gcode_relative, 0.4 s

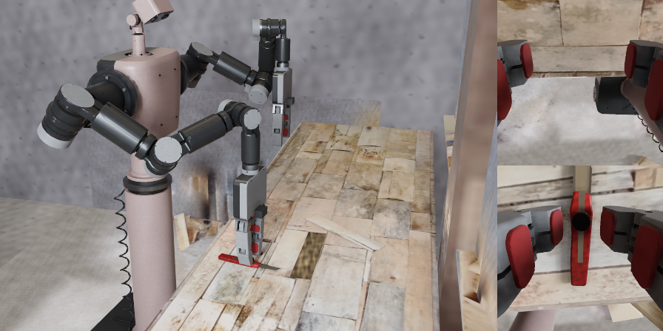R 443 -213 29, 0 0 -100, -9 -100 0, 47. L 345 419 188, 1 -2 -100, 1 -100 2, 105. Camera 939 -1620 855, -32 88 -34, 94 34 0

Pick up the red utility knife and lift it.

T1 G91 G1 X-0.1 Y0.4 Z-4.1 A-0.1 B-0.1 C-0.3 S44.4
T2 G91 G1 X0.0 Y0.0 Z0.0 A0.0 B0.0 C0.0 S106.0
